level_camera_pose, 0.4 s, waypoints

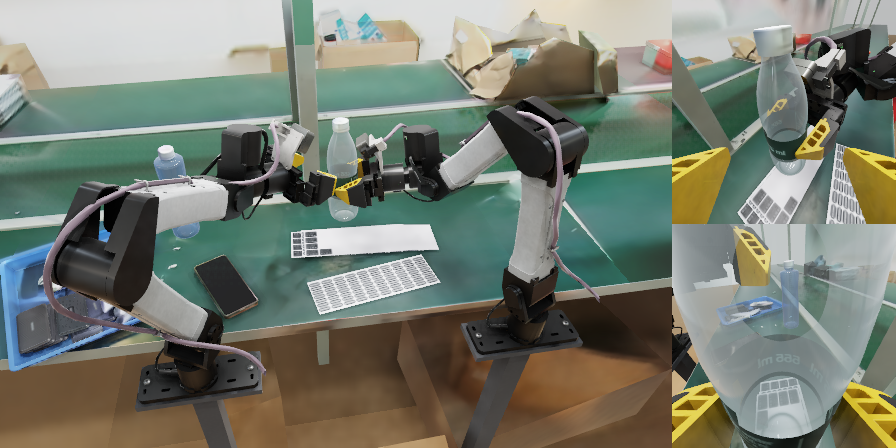R 13 588 838, -98 17 5, 6 6 100, 62. L -43 520 787, 71 26 65, 68 -1 -74, 93. Camera 754, 0 64 77, 100 0 0
R503647459402517505506506600062 L489630447571526565568499426093

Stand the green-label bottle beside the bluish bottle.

R503644459401514503504501600052 L489630447571526565568499427094
